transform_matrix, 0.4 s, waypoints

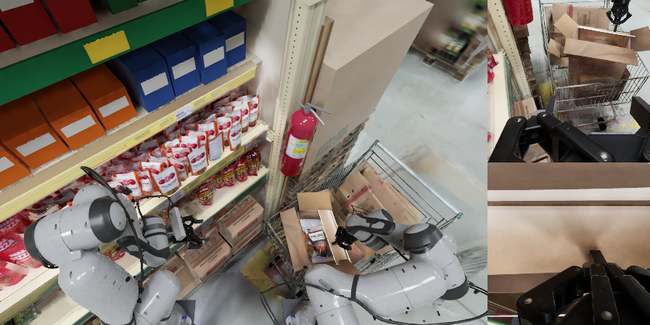R 365 -503 -287, -7 44 -90, -99 -16 0, 0. L 354 148 -53, 32 -81 -49, -93 -36 0, 88. Camera -93 -9 1133, 57 -1 -82, -1 -100 1
right matrix: 0.143 -0.987 -0.069 0.365 -0.885 -0.159 0.439 -0.503 -0.444 -0.002 -0.896 -0.287; gripper: 0.000
left matrix: 0.177 -0.932 0.318 0.354 -0.461 -0.364 -0.809 0.148 0.869 -0.003 -0.494 -0.053; gripper: 0.088

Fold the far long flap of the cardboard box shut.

right matrix: 0.139 -0.988 -0.066 0.370 -0.901 -0.154 0.405 -0.503 -0.410 0.003 -0.912 -0.309
left matrix: 0.177 -0.931 0.318 0.355 -0.461 -0.364 -0.809 0.148 0.870 -0.003 -0.494 -0.053
